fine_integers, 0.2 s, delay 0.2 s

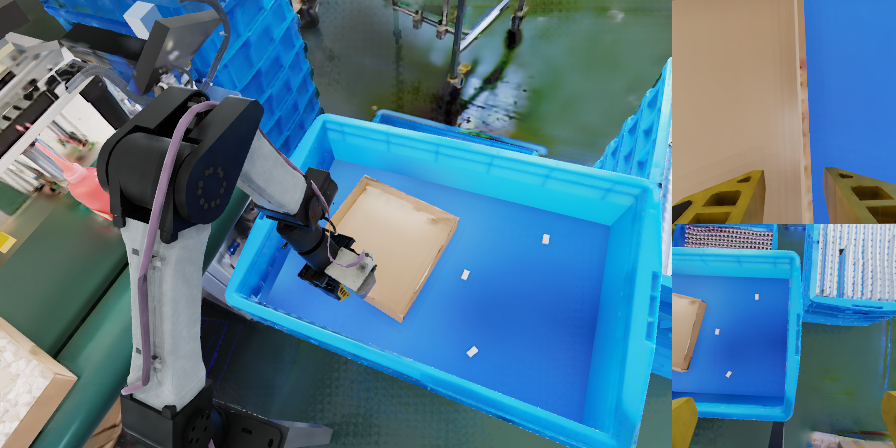R 273 -276 498, 50 0 -87, 0 -100 0, 94. L 287 140 40, -14 -44 -88, -96 29 1, 29. Camera 80 -20 744, 40 28 -87, 30 -94 -16
27315,-27594,49797,30323,-61,8157,9438,28693,14011,3954,16222,-21822,3900,2944

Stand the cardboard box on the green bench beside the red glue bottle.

27314,-27591,49801,30323,-61,8160,9070,28902,13975,3840,16205,-21859,3907,2752
